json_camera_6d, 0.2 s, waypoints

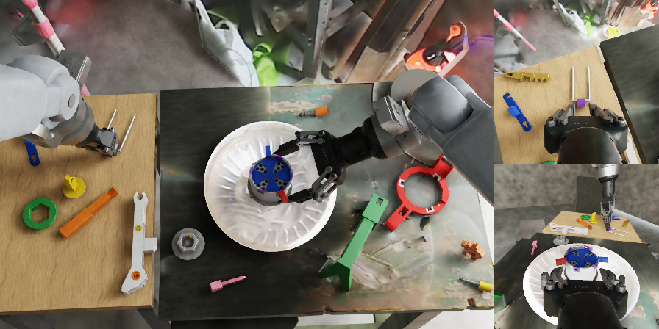R 47 26 1008, -86 36 37, -20 -89 40, 78. L -248 -25 1058, 8 22 97, 96 23 -13, 30. Camera 959, 0 -44 -90
{"right": {"position": [0.047, 0.026, 1.008], "rotation": [-0.476, -0.271, -0.837, -0.205, -0.891, 0.405], "gripper": 0.078}, "left": {"position": [-0.248, -0.025, 1.058], "rotation": [0.255, -0.948, 0.193, 0.964, 0.232, -0.131], "gripper": 0.030}}

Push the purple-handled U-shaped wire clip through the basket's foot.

{"right": {"position": [0.044, 0.028, 1.011], "rotation": [-0.480, -0.267, -0.836, -0.209, -0.890, 0.405], "gripper": 0.078}, "left": {"position": [-0.249, -0.023, 1.062], "rotation": [0.257, -0.946, 0.196, 0.963, 0.235, -0.128], "gripper": 0.030}}
